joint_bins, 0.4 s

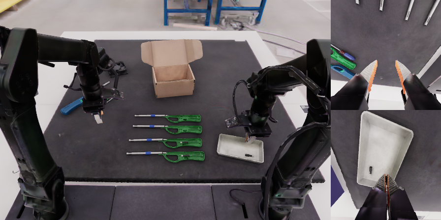R joints 2 92 46 -45 0 -94, 244 -293 45, 0 0 -100, 100 2 0, 5. L joints -10 102 71 -60 0 68, 311 223 98, -1 0 -100, -98 -17 1, 40. Camera -220 -7 623, 73 0 -69, 0 -100 -1

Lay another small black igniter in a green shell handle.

139 132 143 116 127 199 0 128 128 128 128 128 128 113
